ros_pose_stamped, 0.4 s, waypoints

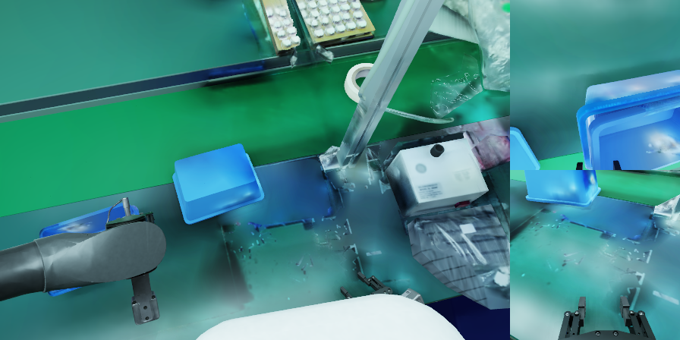R 179 -207 20, 83 37 -41, 41 -91 0, 44. L 405 228 88, 48 23 -85, -10 97 21, 39. Camera 107 28 833, 43 -10 -90, -22 -97 0
right_pose: {position: {x: 0.1791, y: -0.2073, z: 0.0197}, orientation: {x: -0.821, y: -0.174, z: -0.531, w: 0.113}}
right_gripper: {position: 0.0436}
left_pose: {position: {x: 0.4053, y: 0.2282, z: 0.0883}, orientation: {x: -0.023, y: 0.961, z: 0.114, w: 0.250}}
left_gripper: {position: 0.0390}

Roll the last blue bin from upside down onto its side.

right_pose: {position: {x: 0.1794, y: -0.2070, z: 0.0198}, orientation: {x: -0.821, y: -0.175, z: -0.531, w: 0.114}}
right_gripper: {position: 0.0444}
left_pose: {position: {x: 0.4048, y: 0.2226, z: 0.1929}, orientation: {x: -0.018, y: 0.961, z: 0.109, w: 0.254}}
left_gripper: {position: 0.0403}
